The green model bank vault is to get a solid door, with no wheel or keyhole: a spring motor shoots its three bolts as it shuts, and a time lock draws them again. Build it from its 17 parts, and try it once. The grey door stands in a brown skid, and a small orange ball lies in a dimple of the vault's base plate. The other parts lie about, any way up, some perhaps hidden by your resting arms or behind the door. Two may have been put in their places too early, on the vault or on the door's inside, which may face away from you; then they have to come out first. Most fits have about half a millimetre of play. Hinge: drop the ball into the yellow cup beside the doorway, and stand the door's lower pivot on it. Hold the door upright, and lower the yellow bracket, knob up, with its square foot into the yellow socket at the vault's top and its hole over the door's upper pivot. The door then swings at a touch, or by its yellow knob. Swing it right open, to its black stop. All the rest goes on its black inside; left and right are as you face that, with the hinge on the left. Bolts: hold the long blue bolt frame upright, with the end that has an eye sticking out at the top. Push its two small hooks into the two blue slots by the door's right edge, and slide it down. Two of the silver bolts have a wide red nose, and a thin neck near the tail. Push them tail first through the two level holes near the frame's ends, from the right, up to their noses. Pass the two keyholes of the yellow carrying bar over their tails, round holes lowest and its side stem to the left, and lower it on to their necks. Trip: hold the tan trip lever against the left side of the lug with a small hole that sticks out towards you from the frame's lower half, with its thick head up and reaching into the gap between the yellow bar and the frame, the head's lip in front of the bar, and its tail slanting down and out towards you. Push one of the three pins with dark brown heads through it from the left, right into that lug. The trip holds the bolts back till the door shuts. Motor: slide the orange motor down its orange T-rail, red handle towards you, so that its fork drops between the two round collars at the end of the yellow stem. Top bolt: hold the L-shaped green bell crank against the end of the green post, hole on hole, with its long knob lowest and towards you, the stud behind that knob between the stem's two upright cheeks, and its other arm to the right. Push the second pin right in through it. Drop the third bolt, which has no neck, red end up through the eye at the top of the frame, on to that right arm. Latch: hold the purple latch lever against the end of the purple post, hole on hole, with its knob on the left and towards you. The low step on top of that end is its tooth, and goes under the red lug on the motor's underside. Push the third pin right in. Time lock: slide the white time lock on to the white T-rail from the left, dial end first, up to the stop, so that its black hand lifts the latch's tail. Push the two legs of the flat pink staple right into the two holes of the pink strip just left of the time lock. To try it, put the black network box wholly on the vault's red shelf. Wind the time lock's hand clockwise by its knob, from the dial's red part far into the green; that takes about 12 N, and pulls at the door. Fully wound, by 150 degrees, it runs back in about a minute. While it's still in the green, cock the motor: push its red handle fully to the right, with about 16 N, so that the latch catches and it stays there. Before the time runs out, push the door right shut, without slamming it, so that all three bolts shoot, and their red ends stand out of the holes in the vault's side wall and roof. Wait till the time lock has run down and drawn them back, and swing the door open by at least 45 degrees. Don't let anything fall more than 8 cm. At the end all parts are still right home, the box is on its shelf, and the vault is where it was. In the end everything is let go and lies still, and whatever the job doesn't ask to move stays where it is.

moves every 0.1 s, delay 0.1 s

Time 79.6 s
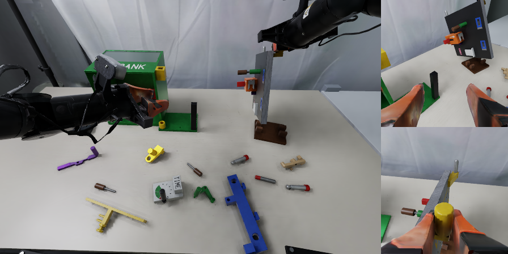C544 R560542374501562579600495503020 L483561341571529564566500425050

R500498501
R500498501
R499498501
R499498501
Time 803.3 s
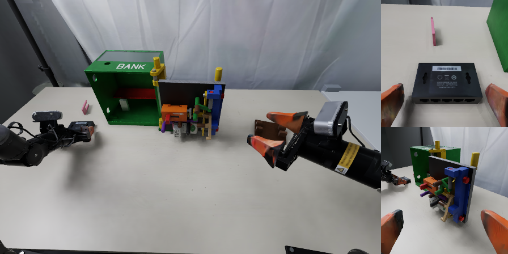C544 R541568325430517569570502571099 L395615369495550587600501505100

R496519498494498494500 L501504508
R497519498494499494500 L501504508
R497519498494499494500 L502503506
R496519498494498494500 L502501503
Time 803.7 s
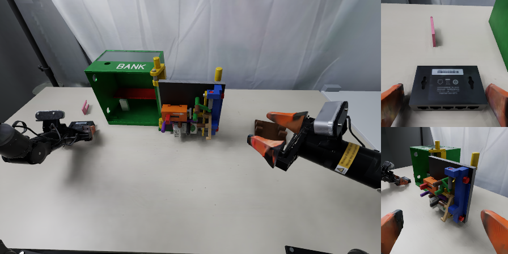C544 R541568325430517569570502571099 L395617372495550587600501505100

R496519498494498494500 L502500501
R496519498494499494500
R496519498494499494500 L502500501
R496519498494498494500 L502500501
R497519498494499494500
R496519498494499494500
R496519498494498494500
R496519498494498494500
R496519498494499494500
R496519498494499494500
R496519498494498494500
R497519498494499494500
R496519498494499494500 L500499500500501500460
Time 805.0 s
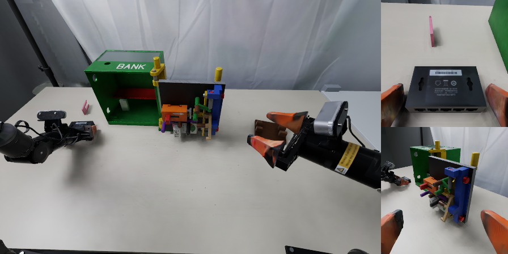C544 R541568325430517569570502571099 L395617372495550587600501505100

R496519498494499494500 L500499500500501500460
R496519498494498494500 L500500500500501500460
R497519498494499494500 L500500500500501500460
R497519498494499494500 L500500500500501500460
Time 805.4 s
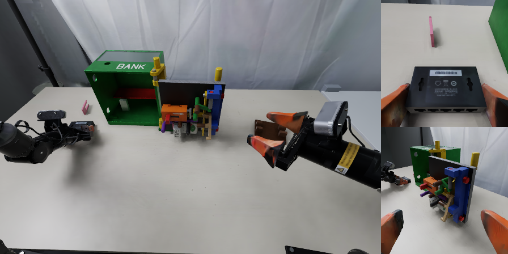C544 R541568325430517569570502571099 L395617372495550587600501505082

R496519498494498494500 L500500500500500500460
R496519498494499494500
R496519498494499494500
R496519498494498494500
R497519498494499494500
R497519498494499494500
R496519498494498494500
R496519498494498494500
R496519498494499494500
R496519498494499494500
R496519498494498494500
R497519498494499494500
R497519498494499494500
R496519498494499494500
R496519498494499494500 L507485496500501499490
R496519498494498494500 L513469493500502498490
R497519498494499494500 L526471488501502497490
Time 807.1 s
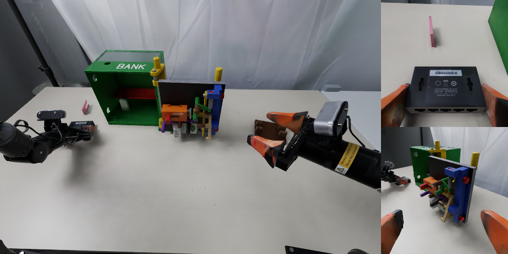C544 R541568325430517569570502571099 L396616371495550586600501505082

R497519498494499494500 L536478486503503497490
R496519498494498494500 L542489484503503497490
R496519498494499494500 L529491489504501498490
R496519498494499494500 L528486492506501499490
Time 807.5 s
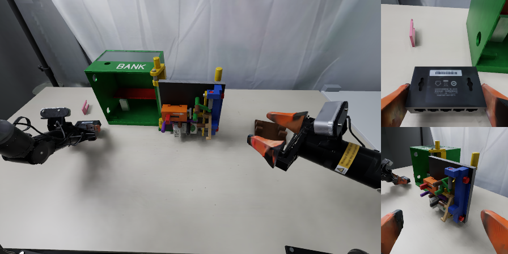C544 R541568325430517569570502571099 L407611366501552586600497501082

R496519498494498494500 L532482492508501500490
R497519498494499494500 L538481490508502500490
R496519498494499494500 L529483493507501500490
R496519498494498494500 L528481497509501501490
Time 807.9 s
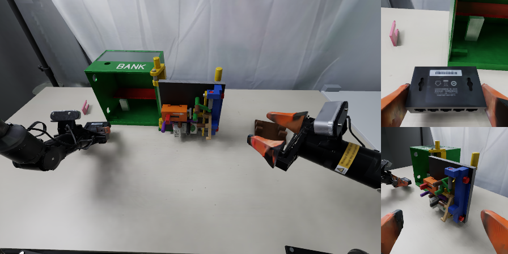C544 R541568325430517569570502571099 L420609362504548587600497497082

R496519498494498494500 L531479499510501502490
R496519498494499494500 L537476499512501503490
R497519498494499494500 L527479500510500503490
R496519498494498494500 L525478507511499502490
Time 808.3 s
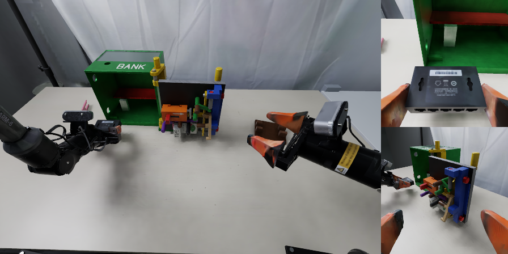C544 R541568325430517569570502571099 L430605361505543590600499495082

R496519498494499494500 L524477512511499501490
R497519498494499494500 L525476515511500501490
R496519498494498494500 L521479515510500501490
R496519498494499494500 L516483515508499501490
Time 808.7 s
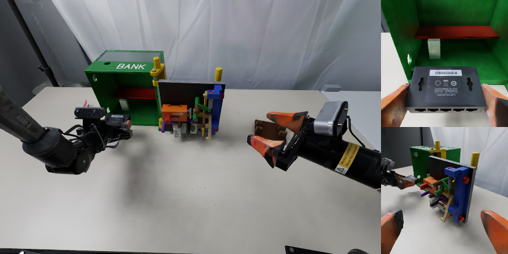C544 R541568325430517569570502571099 L439600365505534594600501494082

R497519498494499494500 L512485514507499500490
R496519498494498494500 L510487513506499500490
R496519498494498494500 L508489511505499499490
R496519498494499494500 L506490509505499500490
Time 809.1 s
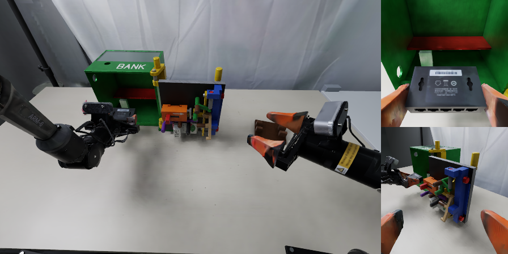C544 R541568325430517569570502571099 L443598368505530595600502494082

R496519498494499494500 L505491508504500500490
R496519498494498494500 L505491508504500500490
R497519498494499494500 L505491508504500499490
R496519498494499494500 L505492508504500499490
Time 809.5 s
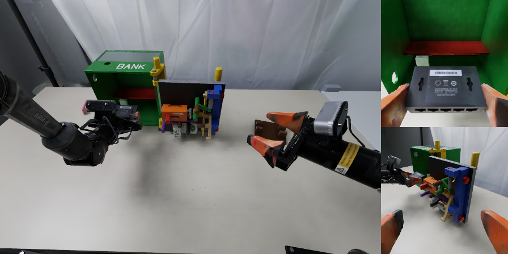C544 R541568325430517569570502571099 L445596370505528596600501494082

R496519498494498494500 L503493505503499499490
R496519498494498494500 L502494503
R497519498494499494500 L501494502
R497519498494499494500 L500494502
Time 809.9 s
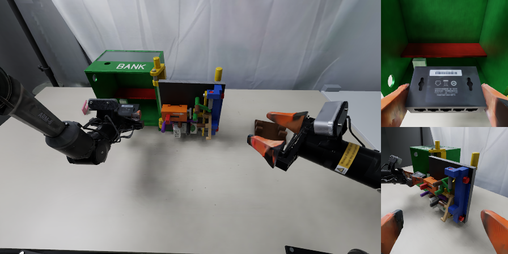C544 R541568325430517569570502571099 L446596371505527596600501494082

R496519498494499494500 L500494503
R496519498494498494500 L500494503
R496519498494498494500 L500494502
R497519498494499494500 L499495502
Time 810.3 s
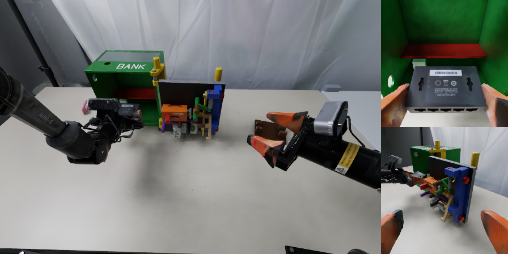C544 R541568325430517569570502571099 L446596371505527596600501494082

R496519498494499494500 L500495502
R496519498494498494500 L500495502
R496519498494498494500 L499495502
R496519498494499494500 L500495502
R497519498494499494500 L500495502
R496519498494498494500 L500495502
R496519498494499494500 L500495502
R496519498494499494500 L499495502
R496519498494498494500 L500496501
R497519498494499494500 L500496501
R496519498494499494500 L500496501
R496519498494498494500 L500496501
R496519498494498494500 L500496501
R497519498494499494500 L500496501
R496519498494499494500 L500496501
R496519498494499494500 L500497501
R496519498494498494500 L500497501
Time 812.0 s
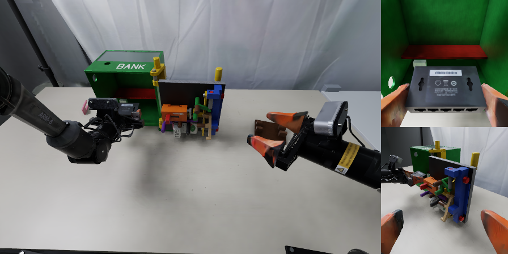C544 R541568325430517569570502571099 L446596372505526596600501495082

R497519498494499494500 L500498500
R496519498494499494500
R496519498494498494500
R496519498494498494500 L500499514
R496519498494499494500 L499498528
R496519498494499494500 L500500538
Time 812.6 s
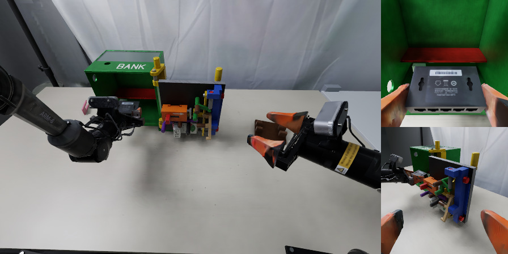C544 R541568325430517569570502571099 L446593376505523597600500495082

R496519498494498494500 L499504539
R497519498494499494500 L501506539497500502490
R496519498494499494500 L502506539497501502490
R496519498494498494500 L502506539497501502490
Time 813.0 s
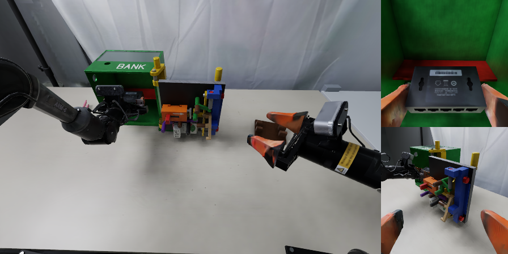C544 R541568325430517569570502571099 L447593390504523597600500496082

R497519498494498494500 L500506538497500501490
R497519498494499494500 L499506525497500501490
R496519498494499494500 L499506522
R496519498494499494500 L499506521
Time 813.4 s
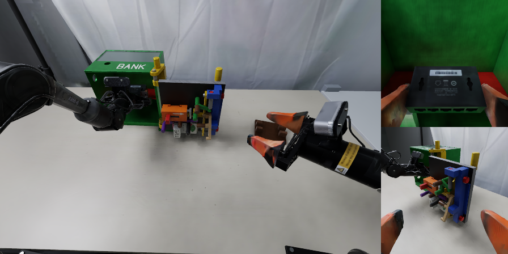C544 R541568325430517569570502571099 L448594400504524597600501496082

R496519498494498494500 L499505518
R497519498494499494500 L498505515
R496519498494499494500 L498505514
R496519498494499494500 L498505514
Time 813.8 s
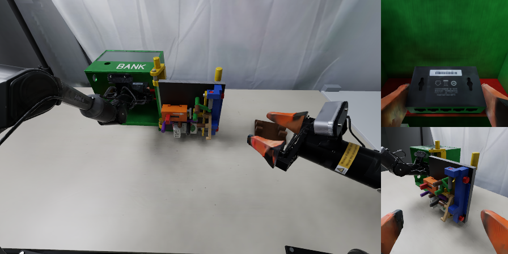C544 R541568325430517569570502571099 L448594406504524597600501495082

R496519498494498494500 L498505512
R497519498494499494500 L497504509
R497519498494499494500 L497507505
R496519498494498494500 L496509502
